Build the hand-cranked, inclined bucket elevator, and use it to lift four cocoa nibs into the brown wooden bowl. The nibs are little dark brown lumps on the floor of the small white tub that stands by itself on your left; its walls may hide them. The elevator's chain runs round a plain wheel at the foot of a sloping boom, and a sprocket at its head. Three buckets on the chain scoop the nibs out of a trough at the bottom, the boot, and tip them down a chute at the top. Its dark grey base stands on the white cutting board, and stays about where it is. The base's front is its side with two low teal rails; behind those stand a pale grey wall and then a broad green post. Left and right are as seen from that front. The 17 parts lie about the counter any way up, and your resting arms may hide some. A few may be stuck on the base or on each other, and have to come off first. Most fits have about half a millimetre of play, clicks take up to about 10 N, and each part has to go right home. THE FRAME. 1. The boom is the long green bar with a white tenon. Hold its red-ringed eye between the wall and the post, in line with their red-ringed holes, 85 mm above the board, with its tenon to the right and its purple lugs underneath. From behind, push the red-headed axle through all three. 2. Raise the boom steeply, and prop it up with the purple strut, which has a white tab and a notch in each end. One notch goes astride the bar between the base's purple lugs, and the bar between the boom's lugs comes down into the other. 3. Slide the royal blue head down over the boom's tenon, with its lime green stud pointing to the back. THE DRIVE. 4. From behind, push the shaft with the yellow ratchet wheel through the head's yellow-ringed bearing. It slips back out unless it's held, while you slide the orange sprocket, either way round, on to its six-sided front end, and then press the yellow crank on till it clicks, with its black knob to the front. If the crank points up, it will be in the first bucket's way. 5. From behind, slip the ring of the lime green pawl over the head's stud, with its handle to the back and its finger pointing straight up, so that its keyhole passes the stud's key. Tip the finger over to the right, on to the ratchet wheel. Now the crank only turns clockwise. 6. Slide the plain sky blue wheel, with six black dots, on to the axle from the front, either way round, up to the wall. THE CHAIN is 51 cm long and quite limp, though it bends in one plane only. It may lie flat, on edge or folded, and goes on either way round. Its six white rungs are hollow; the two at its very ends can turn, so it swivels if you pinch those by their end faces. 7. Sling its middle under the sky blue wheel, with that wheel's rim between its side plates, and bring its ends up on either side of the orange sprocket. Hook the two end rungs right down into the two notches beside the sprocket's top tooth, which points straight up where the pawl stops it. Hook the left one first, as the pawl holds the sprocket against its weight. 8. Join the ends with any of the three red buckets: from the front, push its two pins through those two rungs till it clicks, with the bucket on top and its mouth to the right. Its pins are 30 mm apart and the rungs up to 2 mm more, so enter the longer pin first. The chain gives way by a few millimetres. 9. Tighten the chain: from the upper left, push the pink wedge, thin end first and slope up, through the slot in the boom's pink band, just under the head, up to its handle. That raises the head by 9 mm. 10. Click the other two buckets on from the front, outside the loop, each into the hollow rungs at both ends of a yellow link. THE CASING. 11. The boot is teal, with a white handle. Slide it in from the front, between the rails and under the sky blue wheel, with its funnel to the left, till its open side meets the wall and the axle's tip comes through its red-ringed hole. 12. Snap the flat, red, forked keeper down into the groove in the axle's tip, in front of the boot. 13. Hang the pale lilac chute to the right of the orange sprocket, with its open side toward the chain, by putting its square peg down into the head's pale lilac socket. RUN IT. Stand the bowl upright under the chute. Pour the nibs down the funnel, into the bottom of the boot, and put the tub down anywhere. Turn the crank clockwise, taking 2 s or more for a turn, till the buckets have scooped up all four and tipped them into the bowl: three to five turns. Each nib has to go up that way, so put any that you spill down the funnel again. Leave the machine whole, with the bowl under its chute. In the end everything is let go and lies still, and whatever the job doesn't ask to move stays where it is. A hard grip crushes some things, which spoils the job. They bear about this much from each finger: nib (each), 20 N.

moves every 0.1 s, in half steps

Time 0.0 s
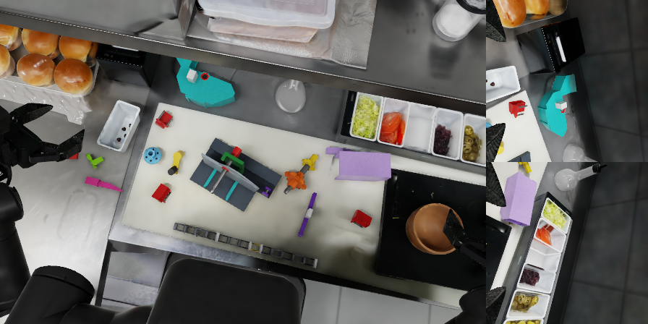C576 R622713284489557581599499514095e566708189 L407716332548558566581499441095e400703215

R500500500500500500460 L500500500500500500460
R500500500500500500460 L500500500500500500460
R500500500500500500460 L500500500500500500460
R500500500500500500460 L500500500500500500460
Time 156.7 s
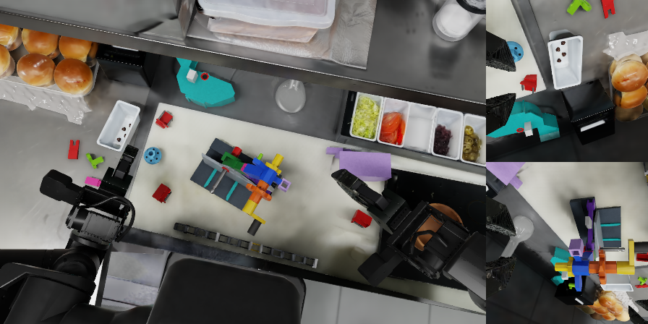C576 R551709295448561560446422532029e620630188 L432735315502568573545435561030e367664242

L497498503
hold
hold
hold
L490506508498496500500e502506500
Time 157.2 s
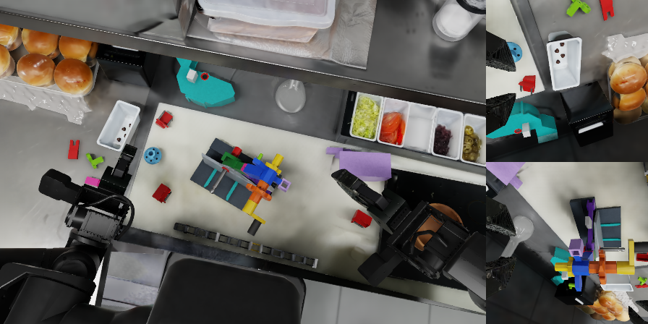C576 R551709295448561560446422532029e620630188 L432735315501569572544435562030e367664242

L457526528492480502500e510524498
L414550548484456502500e520548498
L382564557477436497500e530564497
L372566551469424488500e536570498
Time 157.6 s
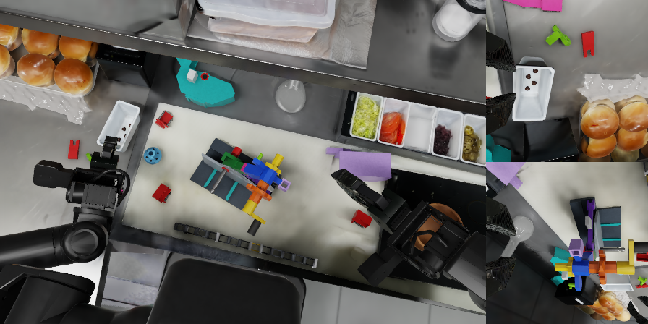C576 R551709295448561560446422532029e620630188 L413748321479581555519448583030e371673241

L383564528462416476500e543572499
L415558503461414464500e545566500
L453550484464422457500e544558503
L485536481472440459500e535544500
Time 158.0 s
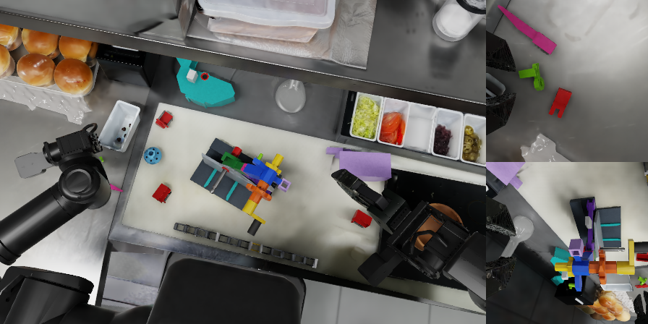C576 R551709295448561560446422532029e620630188 L399761318482597516460478589030e379685241

L499518488483464471500e522526499
L500506498495484487500e510510500
hold
hold
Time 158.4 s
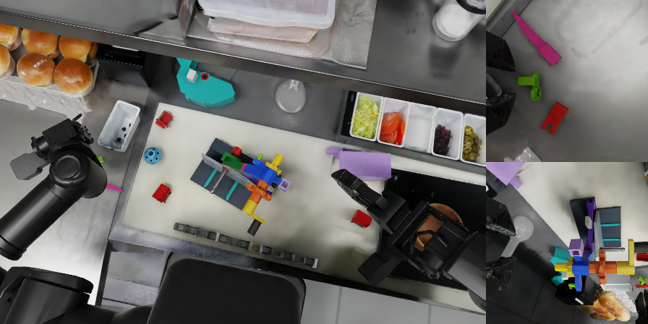C576 R551709295448561560446422532029e620630188 L399762317490599510449486585030e381688241

hold
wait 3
L498528502
L497556505502502502500
L498564502
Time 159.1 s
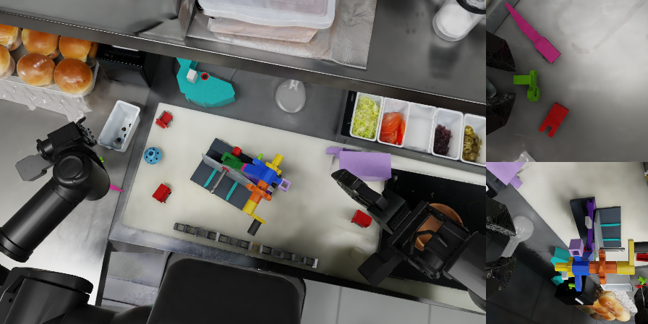C576 R551709295448561560446422532029e620630188 L399769318489599511449485585030e384690240

L496556501e514514499
L496534501e503502505
L498514502
L498506502
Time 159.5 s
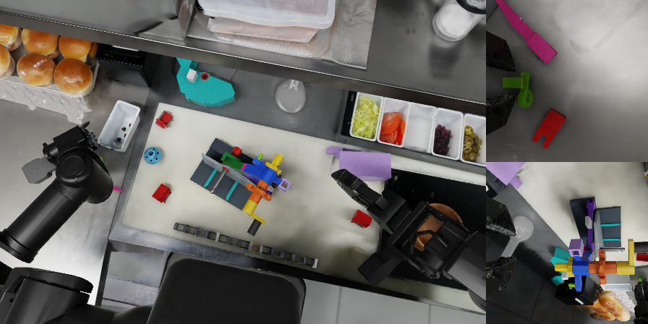C576 R551709295448561560446422532029e620630188 L398776318489599511449485585030e385692239

L498504502500500500471
L502502500500500500471
L502500502500500500479
L502498502500502500488
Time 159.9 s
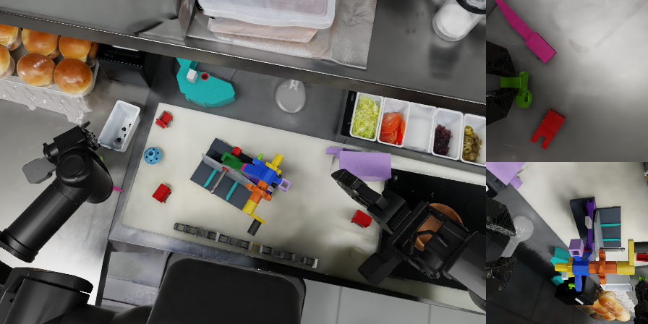C576 R551709295448561560446422532029e620630188 L398776318489599511449485584013e385692240

L500498502500502500488
L500500500500500500488
L500464500
L500430500
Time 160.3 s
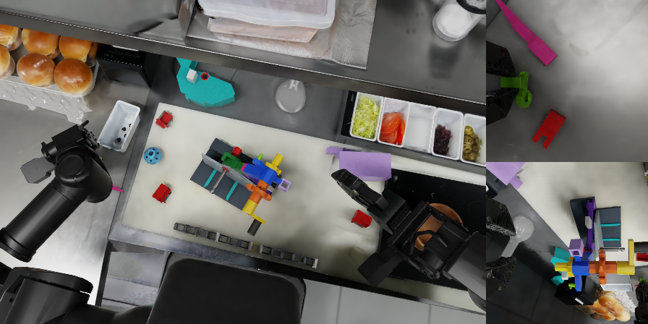C576 R551709295448561560446422532029e620630188 L398772318490599510448486584013e384691240

L497446507
L499482504
hold
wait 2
L489502496500500502490e497498497
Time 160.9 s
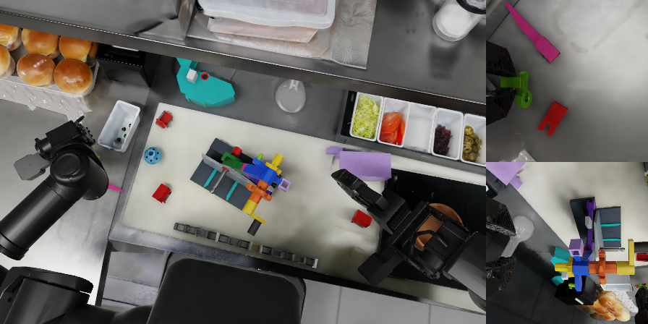C576 R551709295448561560446422532029e620630188 L398767318489599511449485584013e382688240

L459508489501498512490e495498489
L415512478501494524490e491496477
L375514462501492534490e486494466
L340508445502494545490e483488452
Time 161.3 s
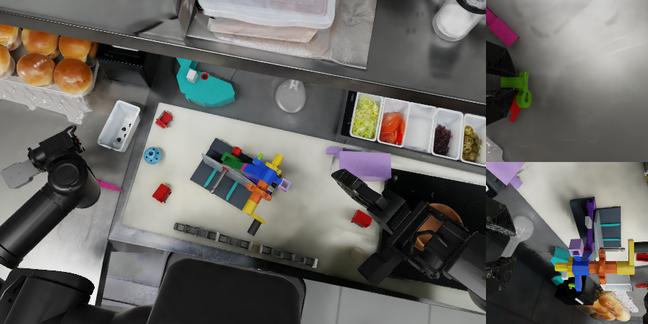C576 R551709295448561560446422532029e620630188 L379769314470594513450473582013e380687235

L315496430500496555490e480484445
L301476417498498564490e479478443
L300452411497504570490e476472440
L308426411496510573490e476466438
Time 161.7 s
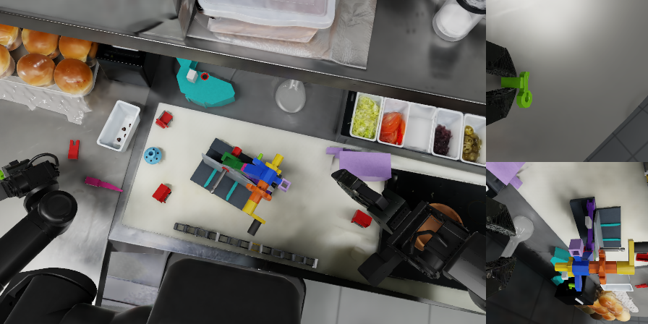C576 R551709295448561560446422532029e620630188 L340760300431570516470452582013e376682224

L326406416492516574490e476460440
L349388429490522574490e477456444
L381380442487528570490e478452447
L412380456484532567490e479450453
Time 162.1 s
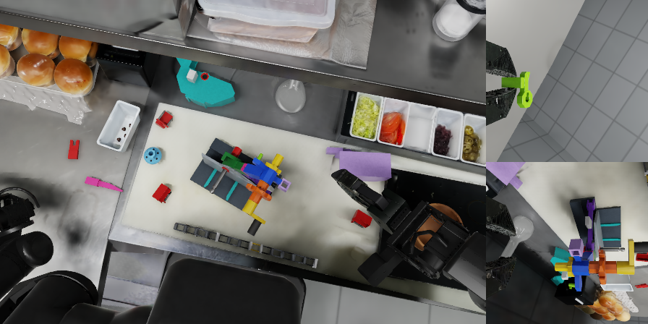C576 R551709295448561560446422532029e620630188 L313736290409529529512451587013e372674214

L442388470483534561490e483450459
L467404481481534553490e484452467
L486422491483532543490e486456474
L497440497485528534490e489462480
